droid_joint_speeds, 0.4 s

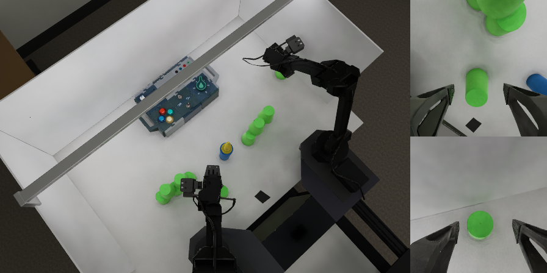R joints -5 25 16 -43 64 125, 376 -450 120, -16 -60 -78, -97 24 1, 69. L joints -40 -11 53 0 47 -88, 173 150 127, 1 -1 -100, 74 -67 1, 69. Camera 120 227 1275, 19 -16 -97, -64 -77 0

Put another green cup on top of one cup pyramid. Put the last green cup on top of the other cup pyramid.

[0.00, 0.10, -0.03, -0.04, -0.01, 0.08, 0.00, 0.00, 0.08, 0.04, 0.00, -0.12, 0.05, 0.00]
